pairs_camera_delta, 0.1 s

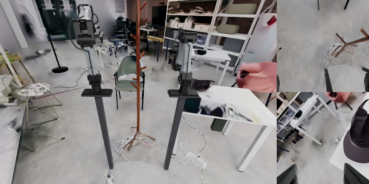R 442 -241 1244, 68 -15 72, 39 90 -18, 56. L -336 -397 1024, 0 51 86, 100 3 -1, 98. Camera 1518, 1 -85 -53

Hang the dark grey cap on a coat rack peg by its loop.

R: position x=+24 y=-2 z=+29 rotation rx=+1.5 ry=-0.7 rz=+0.1 grip=-1 | L: position x=+0 y=+0 z=+0
